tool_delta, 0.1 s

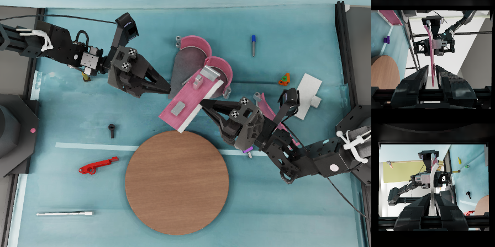R 69 624 218, -79 11 60, 8 99 -8, 6. L -15 631 258, 93 -5 -36, -6 -100 0, 13. Camera 815, 4 96 27, 100 -4 0

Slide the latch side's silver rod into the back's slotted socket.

R498499500501499499494 L503499500496497495499
